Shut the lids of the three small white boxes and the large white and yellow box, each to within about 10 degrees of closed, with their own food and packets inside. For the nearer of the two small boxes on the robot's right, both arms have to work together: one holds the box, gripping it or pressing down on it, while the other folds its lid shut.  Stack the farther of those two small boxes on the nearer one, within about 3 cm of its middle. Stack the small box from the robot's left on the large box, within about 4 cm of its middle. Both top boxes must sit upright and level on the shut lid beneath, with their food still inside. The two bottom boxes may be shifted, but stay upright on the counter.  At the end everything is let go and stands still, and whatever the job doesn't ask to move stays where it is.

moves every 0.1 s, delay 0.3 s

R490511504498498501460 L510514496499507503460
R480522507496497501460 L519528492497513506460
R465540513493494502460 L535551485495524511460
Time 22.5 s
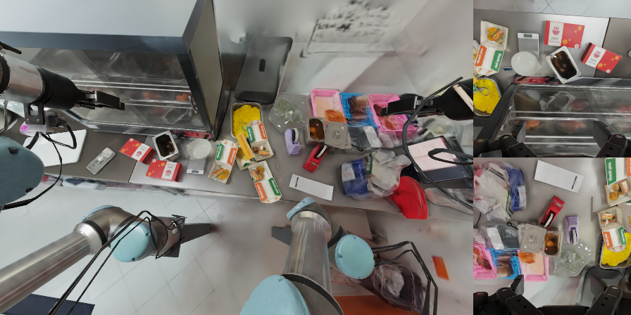C567 R609585319506587548400502508088 L402587334502588548400499507088

R452554518491492503490 L548569480493533515490
R442565522489490504460 L557583475491540518460
R436572524488489504460 L562591473491544520473
R432575524487489504460 L565595471490546521487
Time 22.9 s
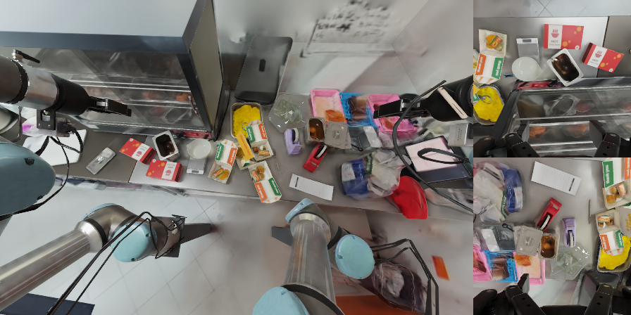C567 R605590321504589546400501506069 L406593333503589546402494517072

R431577525487488504460 L566597470490547521489
R430577524487488504461 L566598470490548521492
R430578525487488504475 L566598470490548522500
R429578524487488504488 L566599470490548522500
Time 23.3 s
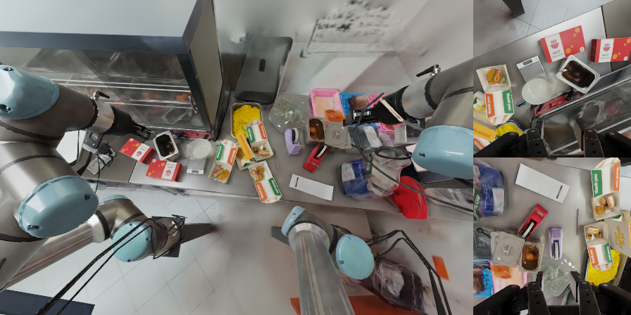C567 R591607327497593537400498497033 L421614327503593538416482551041

R429578524487488504493 L566599470490548522500
R429578524487488504500 L566599469490548522500
R430578524487488504500 L566599469490547522500
R430578524486488504500 L562600471490547521500
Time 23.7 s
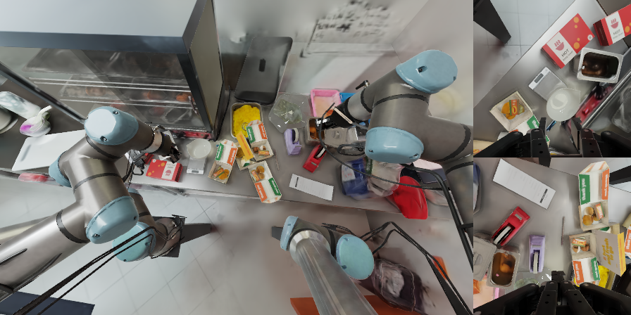C567 R572627334489596525401493486000 L439640319499596528451475584036

R430578524486488504500 L559601472490546521500
R430578522487488504500 L550601476490544520500
R429578518487488505500 L542601479491542519500
R432577510487489504500 L530585484493534515500
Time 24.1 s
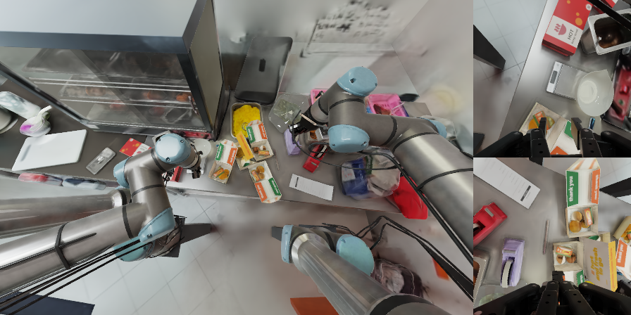C567 R557644339484598514403488478000 L453661312492597523487476596036

R434575503488489504500 L520570488494526512500
R446561498490491503500 L511547493496517508500
R457549495492493503500 L506528496498510505500
R472532496495495502500 L502515498499505502500
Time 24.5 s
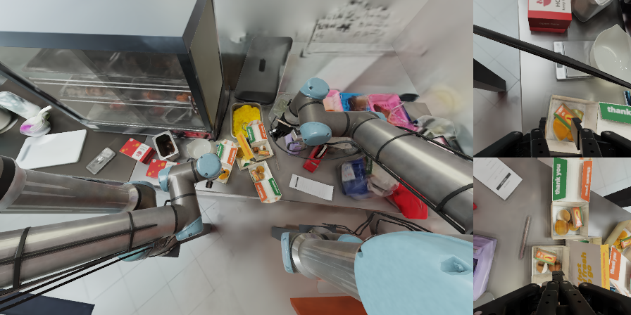C567 R541663344480598501406481470000 L464685307484597520524484596036

R483519497497497501500 L501507499
R491510499 L500503500
R496504500
R498502501
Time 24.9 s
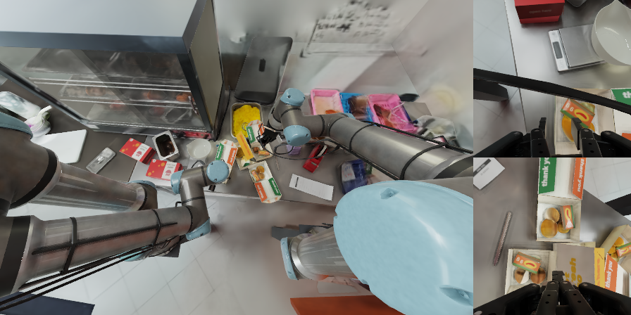C567 R529676343478597492409476466000 L467693306481596519535488593036

hold
hold
hold
hold
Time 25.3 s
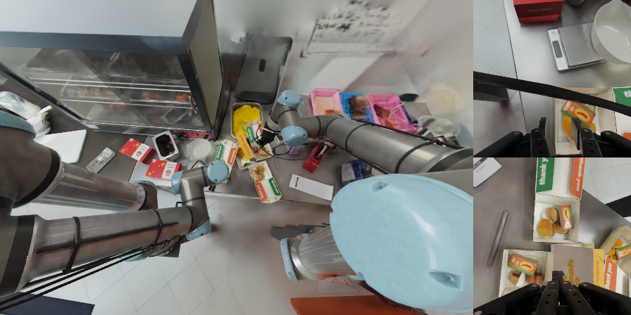C567 R528677343478597491409476465000 L467694306482596519535488593036

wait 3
L501509500
L501519500
L501528501
L500533501
L500534501
L499533501
L499529501
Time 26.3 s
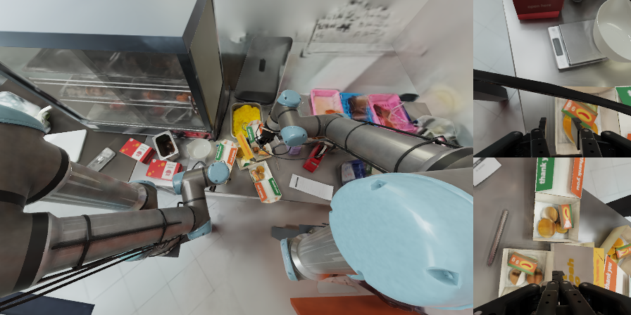C567 R528677343478597491409476465000 L467698306482596519535488593036

L498526501
L499519501500500500464
L499512501500500500464
L499507500500500501464
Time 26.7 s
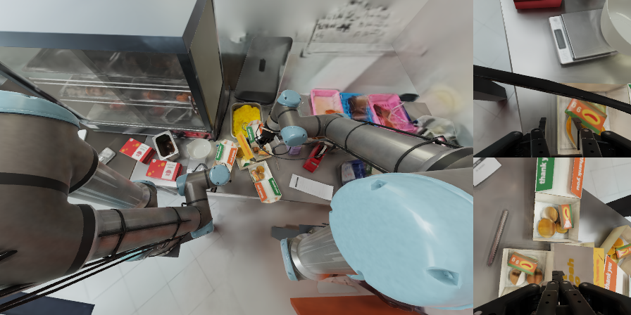C567 R528677343478597491409476465000 L467705306482596519535488593036

L499504500
L499502500500500501473
L500501500500500500488
hold
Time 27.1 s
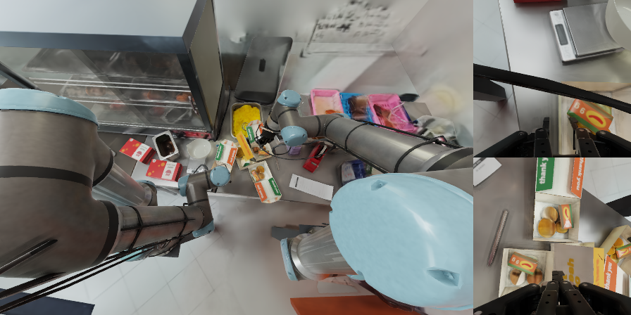C567 R528677343478597491409476465000 L467708306482596519535488593020

hold
hold
hold
hold
